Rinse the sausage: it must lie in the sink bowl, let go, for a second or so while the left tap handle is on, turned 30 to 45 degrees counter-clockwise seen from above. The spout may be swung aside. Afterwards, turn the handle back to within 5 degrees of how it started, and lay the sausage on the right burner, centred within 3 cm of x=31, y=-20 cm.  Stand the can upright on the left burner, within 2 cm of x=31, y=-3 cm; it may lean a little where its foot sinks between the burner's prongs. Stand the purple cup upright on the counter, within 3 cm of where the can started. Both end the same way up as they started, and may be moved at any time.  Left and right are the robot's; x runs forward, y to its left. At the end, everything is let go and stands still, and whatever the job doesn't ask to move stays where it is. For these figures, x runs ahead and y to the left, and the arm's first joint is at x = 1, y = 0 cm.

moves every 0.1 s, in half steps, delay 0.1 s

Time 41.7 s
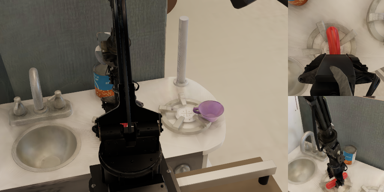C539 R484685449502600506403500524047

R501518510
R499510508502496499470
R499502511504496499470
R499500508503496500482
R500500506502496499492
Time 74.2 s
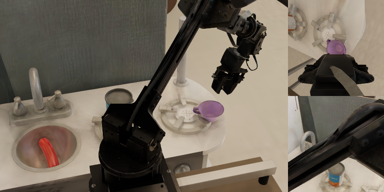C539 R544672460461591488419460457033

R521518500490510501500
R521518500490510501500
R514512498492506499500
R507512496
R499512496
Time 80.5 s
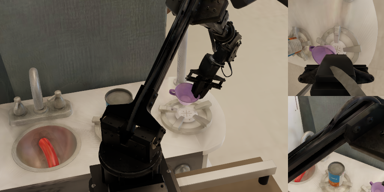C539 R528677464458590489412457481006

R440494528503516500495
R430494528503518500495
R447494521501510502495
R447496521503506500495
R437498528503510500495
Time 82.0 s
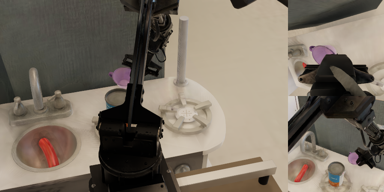C539 R487679482457590497410457498006

R458518515
R468526514
R474526512
R477520509
R480514507
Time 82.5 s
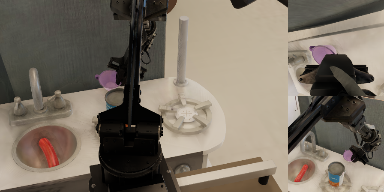C539 R480683484457590497410457497006

R487516503
R494516505
R495516504
R495510504
R497512503
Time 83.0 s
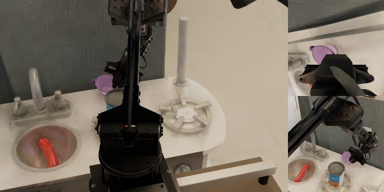C539 R478687485457590497410457497006

R495512504
R497512503
R494506502500502500523
R495500504500502500523
R496500501501500502516
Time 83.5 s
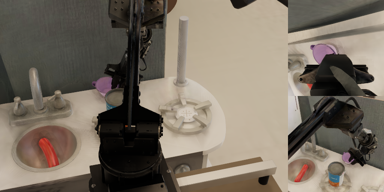C539 R478689485458590497410457498018

hold
hold
R497500503
hold
hold
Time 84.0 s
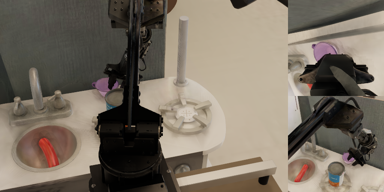C539 R478689485457590497410457498027

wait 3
R510476499
R521454500
R493438480
R459424458
R445438455
R439452460
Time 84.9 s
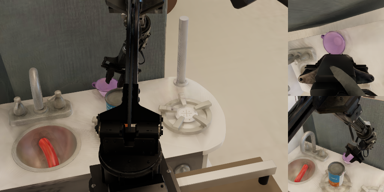C539 R476679480457590497410457499027

R437464459
R458474473
R466478466502498499520
R461476452502498496521
R465476453500498497511
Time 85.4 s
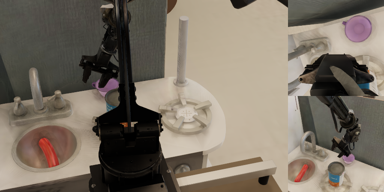C539 R464672470458591497409458497041

R467478449508488488500
R479484439512480477500
R486486428511474472500
R487486427512474474500
R491490452509482482500
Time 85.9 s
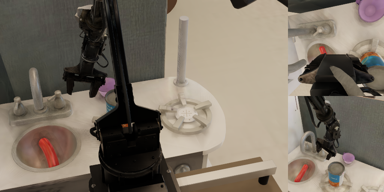C539 R459669455473596499405474484047

R492492454509480482500
R496496440513476476500
R483500433513476476500
R471504441510476478500
R455518454505482488500
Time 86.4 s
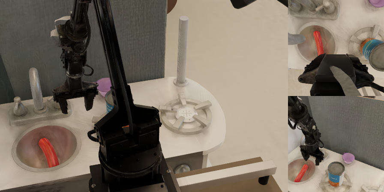C539 R458670441494600505406496467047

R443530461502490496500
R447534469
R451544476499494498500
R456546485
R467538492
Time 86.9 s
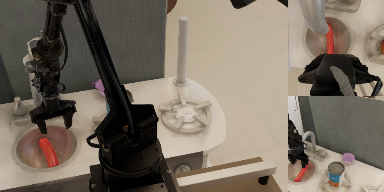C539 R446677434497600506407499463047

R482536494
R488534502
R494532502
R497524500
R498520501
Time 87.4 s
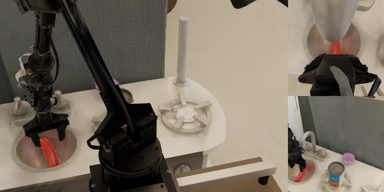C539 R443685433497600506407500462047

R497516503
R497516503
R498516504
R498514504
R500514503
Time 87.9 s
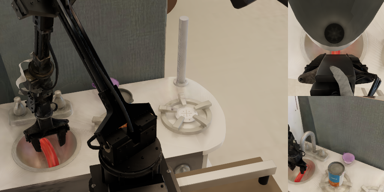C539 R442689433497600506407500462047

R500508503
hold
hold
hold
hold
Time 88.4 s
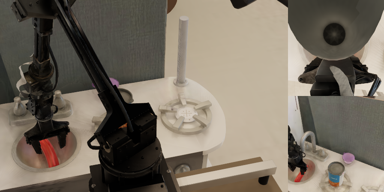C539 R442691434497600506408500462047

hold
hold
hold
R502516506
R503534513
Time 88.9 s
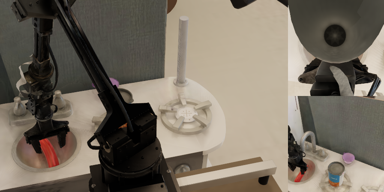C539 R442691434497600507408500461047

R505540512
R504534507
R505528506
R503524503
R501522502
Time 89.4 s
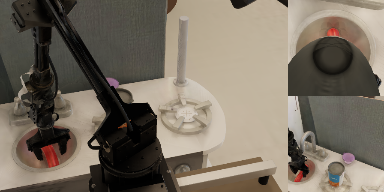C539 R441699436497600506408500461047

R501522502
R503512500500500500469
R503504500500500500469
R501500502500500500482
R501500502500498500493
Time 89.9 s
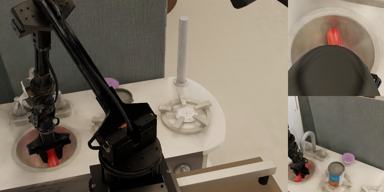C539 R441702436497600506408500461024

R501500502500500500493
R501500502500500500493
R502476496
R501452489
R504424483
R510406481
R514422488
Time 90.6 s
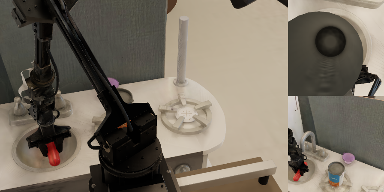C539 R443693434497600506408500461024

R518444493
R513472497
R507490499
R503496497
R503496497
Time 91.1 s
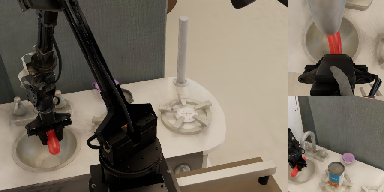C539 R444684433497600507408500461024

R503498497
R503498497
R503496497
R502496499
R506498498
R503498497
R503498497
R503498497
R503498497
R503498497
R503496497
R503496497
R504498499
R504500499
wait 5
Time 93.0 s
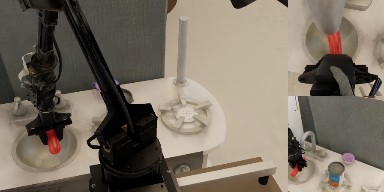C539 R444684433497600507408500460024

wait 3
R521488500
R544480499
R559452505
R564430511
R561412519504504502490
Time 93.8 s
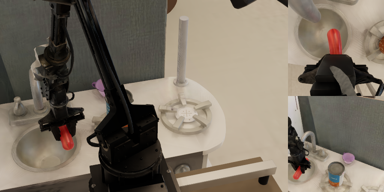C539 R455675432498600506409500458024

R558406522504506502490
R557428527504514502490
R562452529504522502490
R548474519501518502490
R551486522501520502490
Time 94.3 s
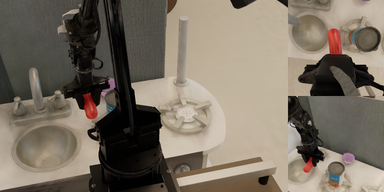C539 R469660437498600507406500467024

R562494526498526501490
R562496529500528500490
R563498531500528500490
R565498534500528500490
R563498531500528500490
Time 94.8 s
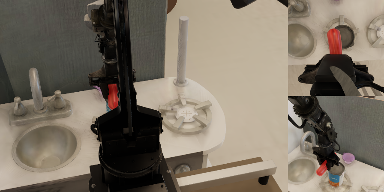C539 R483658443499600507401499488024

R566504528500528500490
R568506531500528500490
R563506528499526498490
R565512526499526498490
R567520529500526500490
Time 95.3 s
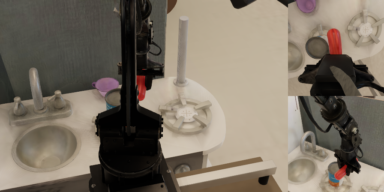C539 R496658449500600507400499507024

R559520523497522500490
R558528519497512500490
R559538520
R562544521
R561548519
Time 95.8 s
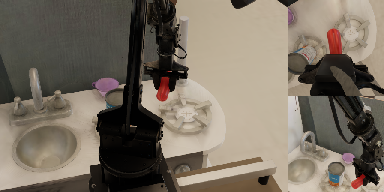C539 R512666455500600505402499518024

R558552519
R554554517
R535534510
R522536507
R518540511
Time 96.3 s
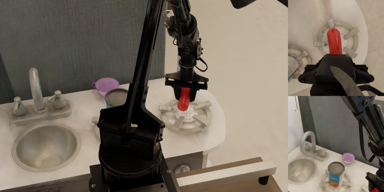C539 R522675458500600505402500518024

R514544507
R515534505
R511524507
R507522505
R504520505
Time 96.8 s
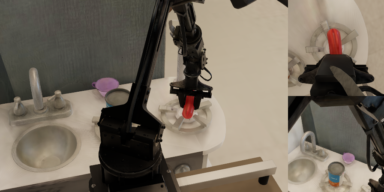C539 R525682459500600505402500519024

R501520502
R502518506
R502518506
R503518503
R501516502
